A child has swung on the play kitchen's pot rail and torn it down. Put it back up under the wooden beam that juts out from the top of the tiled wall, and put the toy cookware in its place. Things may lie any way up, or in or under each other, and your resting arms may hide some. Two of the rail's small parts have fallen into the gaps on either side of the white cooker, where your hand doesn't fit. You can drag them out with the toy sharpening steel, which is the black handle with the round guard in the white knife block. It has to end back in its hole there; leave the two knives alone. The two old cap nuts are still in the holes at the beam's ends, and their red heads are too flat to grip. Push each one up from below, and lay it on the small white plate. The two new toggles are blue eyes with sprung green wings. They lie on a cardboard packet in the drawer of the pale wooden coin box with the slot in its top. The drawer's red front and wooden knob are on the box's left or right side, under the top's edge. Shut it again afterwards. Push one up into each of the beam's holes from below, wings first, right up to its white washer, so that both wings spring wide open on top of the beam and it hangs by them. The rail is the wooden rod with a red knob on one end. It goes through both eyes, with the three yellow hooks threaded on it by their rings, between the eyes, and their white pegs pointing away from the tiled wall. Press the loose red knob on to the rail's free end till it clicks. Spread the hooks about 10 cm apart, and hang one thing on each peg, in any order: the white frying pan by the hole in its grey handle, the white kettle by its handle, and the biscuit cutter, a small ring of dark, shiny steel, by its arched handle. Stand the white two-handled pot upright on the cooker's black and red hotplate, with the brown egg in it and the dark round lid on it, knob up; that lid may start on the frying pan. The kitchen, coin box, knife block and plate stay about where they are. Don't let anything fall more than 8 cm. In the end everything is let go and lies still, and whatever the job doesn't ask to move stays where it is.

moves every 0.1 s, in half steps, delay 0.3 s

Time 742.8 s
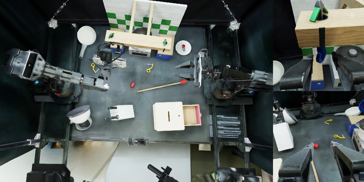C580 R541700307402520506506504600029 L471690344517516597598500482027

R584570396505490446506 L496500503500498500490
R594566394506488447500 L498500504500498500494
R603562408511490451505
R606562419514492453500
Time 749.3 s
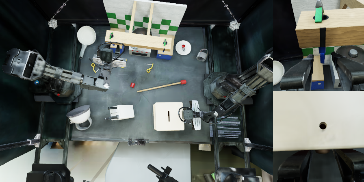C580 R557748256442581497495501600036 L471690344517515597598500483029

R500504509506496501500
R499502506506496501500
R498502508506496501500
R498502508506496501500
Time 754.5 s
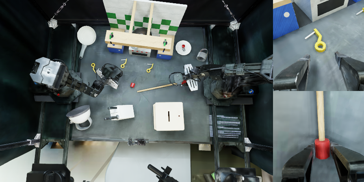C580 R566758308476597496479499598023 L470751329559542569577499436041

R513506500500496496490 L488506505
R516508500501496494490 L488506505
R515508501501496494490 L488508505
R513508500 L488508505
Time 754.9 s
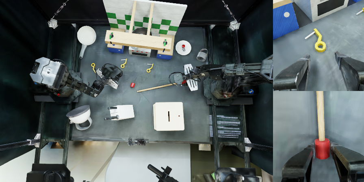C580 R566758308476597496479499598023 L470751329559542569577499436041

R513508500 L488508505
R513508500 L487506507
R513508500 L488506505
R513508500 L487508507
R513508500 L488508505
R510470503502498496490 L488506505
R506432506501502498490 L487508507
R512400511 L488508505
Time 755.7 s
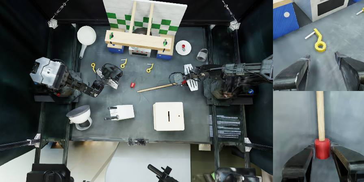C580 R566758308476597496478499598023 L470751329559542569577499436041

R522386521504506502490 L487508507
R553382536505512503490 L488508505
R576384544506516501490 L488508505
R592386548511518501490 L490506506
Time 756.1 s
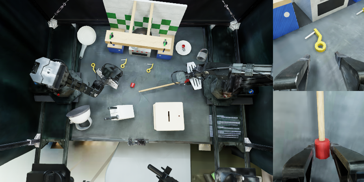C580 R570744309478598496478499598023 L470751329559542569577499436041

R597386544512520502490 L491504504
R601384537517522502490 L490506506
R601384532521524503490 L492504502
R598386526527526501490 L491506504
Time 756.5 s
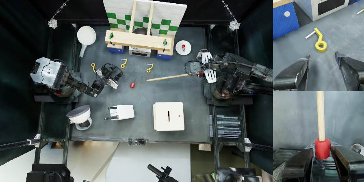C580 R582727315477597502486494599023 L470752330558542570577500436041

R595386522530528498490 L491504504
R574398515530526498490 L491504504
R552410513530524498490 L494504503
R506442510519512499490 L494504503
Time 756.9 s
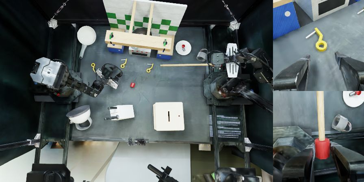C580 R600707321477595519500480598023 L470752330558542570577500436041

R471470511509502500490 L491504504
R467486507504492500490 L492504502
R482492508 L494504503
R495494509 L492504502
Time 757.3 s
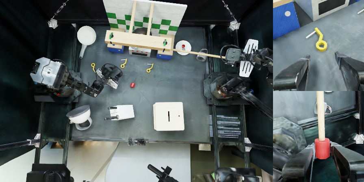C580 R607694323482591536514466593023 L470752330558542570577500436041

R496494507 L492504502
R494496506 L494504503
R494496506 L494504503
R494496506 L494504503
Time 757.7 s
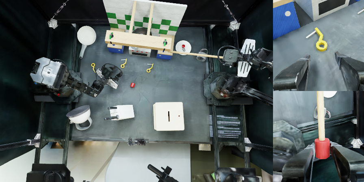C580 R605694323480591537511465593023 L470752330558542570577500436041

R494496506 L494502503
R494496506 L494504503
R494496506 L494504503
R496496507 L494502503
R494496506 L494504503
R497498505 L494504503
R498498504 L494504503
R498498504 L492504502
R498498504 L492504502
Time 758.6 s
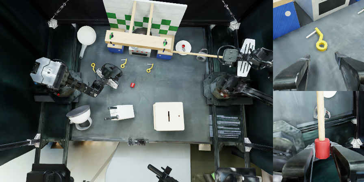C580 R605693324481591537511465593023 L470752330558542570577500436041

R498498504 L494504503
R498498504 L493504505
R496496503 L494504503
R496498503 L494502503
L494504503
L492504502
L492504502
R494496499 L494504503
R490494497 L494504503
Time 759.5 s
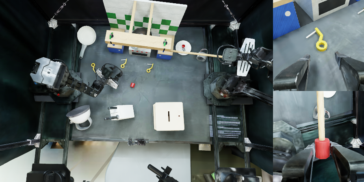C580 R604693324481591537511465593023 L470752330558542570577500436041

R488492498 L494504503
R488490498 L494504503
R488490498 L494504503
R488490498 L494504503
R492494498 L494504503
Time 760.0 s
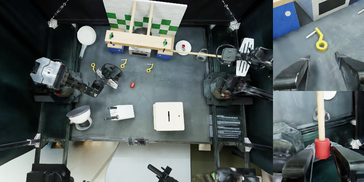C580 R603692324481591537511465593023 L470752330558542570577500436041

L494504503
R500500500 L491504504
R502502501 L494502503
hold
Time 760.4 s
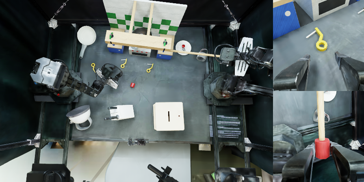C580 R601691323481591537511464593023 L470752330558542570577500436041

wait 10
R503502499
hold
R497502501
R495504502
R495502502
hold
R495500502
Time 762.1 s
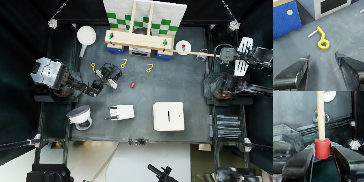C580 R600691324481591537511464593023 L469752330557542570577501437041

R490498501
R487496502
R486496501
R483494502
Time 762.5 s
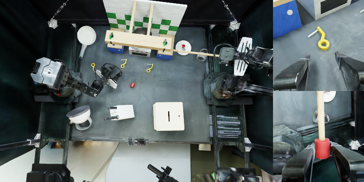C580 R600691324482591537512464593023 L469752330557542570577501437041

R478494502
R484492500
R488490500
R491494500
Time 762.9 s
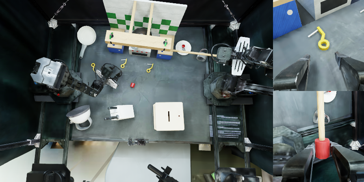C580 R598692324482591537511465593023 L469752330557542570577501437041

R492496498
R492496498
R492496498
R491496500
R492496498
